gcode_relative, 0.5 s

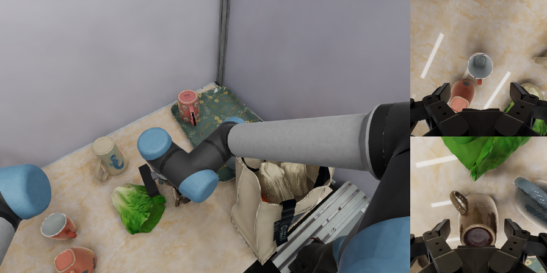R 436 -112 67, -3 -14 -99, 99 -17 0, 77. L 548 251 217, 0 0 -100, 51 -86 0, 85. Camera 150 1 757, 48 -35 -81, -60 -80 0

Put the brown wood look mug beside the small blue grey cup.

T1 G91 G1 X-8.4 Y-14.5 Z91.1 A0.0 B-0.2 C0.0 S84.9
T2 G91 G1 X0.0 Y0.0 Z0.0 A0.0 B0.0 C0.0 S85.0
